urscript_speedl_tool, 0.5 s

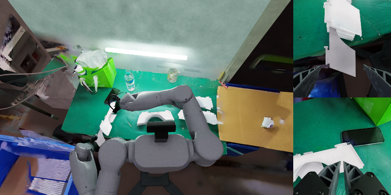R -236 1099 510, -48 82 31, 54 0 84, 4. L -349 1137 251, 2 90 44, 93 14 -34, 78. Camera 1198, -1 89 46, 100 2 0

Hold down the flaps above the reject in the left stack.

speedl(in_tool([0.000, 0.002, 0.027, 0.01, 0.01, -0.01]), a=5) # right
rq_move(241) # right
speedl(in_tool([0.009, -0.005, 0.041, 0.04, 0.00, 0.01]), a=5) # left
rq_move(0) # left
